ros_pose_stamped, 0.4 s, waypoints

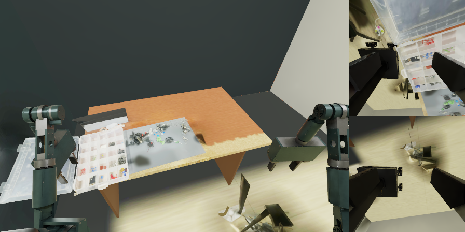R 472 -423 139, -1 -1 -100, 3 -100 1, 80. L 462 420 125, -5 0 -100, 100 1 -5, 80. Base. Camera 109 1 725, 75 0 -66, 0 -100 0
right_pose: {position: {x: 0.4721, y: -0.4229, z: 0.1395}, orientation: {x: 1.000, y: 0.013, z: -0.004, w: 0.004}}
right_gripper: {position: 0.0800}
left_pose: {position: {x: 0.4615, y: 0.4205, z: 0.1254}, orientation: {x: -0.702, y: -0.712, z: 0.018, w: 0.019}}
left_gripper: {position: 0.0800}
base: {forward: 0.0000, left: 0.0000, turn_left: 0.000}

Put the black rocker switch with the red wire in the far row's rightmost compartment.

right_pose: {position: {x: 0.4720, y: -0.4230, z: 0.1395}, orientation: {x: 1.000, y: 0.014, z: -0.004, w: 0.003}}
left_pose: {position: {x: 0.4617, y: 0.4203, z: 0.1254}, orientation: {x: -0.702, y: -0.712, z: 0.018, w: 0.019}}
base: {forward: 0.0187, left: -0.0035, turn_left: -0.038}
